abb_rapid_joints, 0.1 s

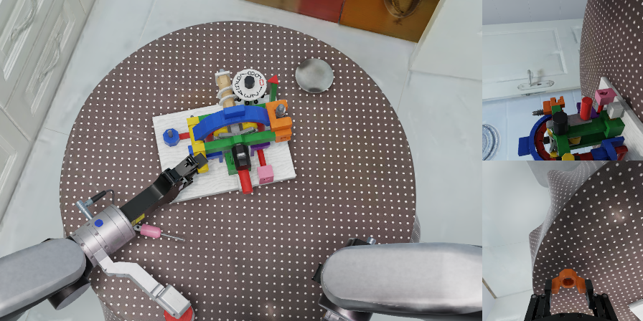R joints 102 43 -126 -129 -9 23 64, 269 -144 86, 12 -6 -99, 41 91 -1, 43. L joints -35 58 81 -102 41 10 22, 433 79 122, 70 -71 -13, -3 15 -99, 16. Camera 123 -6 1075, 32 2 -95, 6 -100 0
T_ROB_R: MoveAbsJ [101.6,43.0,-125.7,-129.2,-9.0,23.3,63.8], vmax, fine, tool0;
T_ROB_R: g_MoveTo 42.8;
T_ROB_L: MoveAbsJ [-35.0,57.5,81.2,-101.7,40.8,9.5,22.2], vmax, fine, tool0;
T_ROB_L: g_MoveTo 15.8;

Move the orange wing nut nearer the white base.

T_ROB_R: MoveAbsJ [110.2,40.5,-122.0,-125.3,-5.7,4.8,66.1], vmax, fine, tool0;
T_ROB_R: g_MoveTo 0.0;
T_ROB_L: g_MoveTo 0.0;
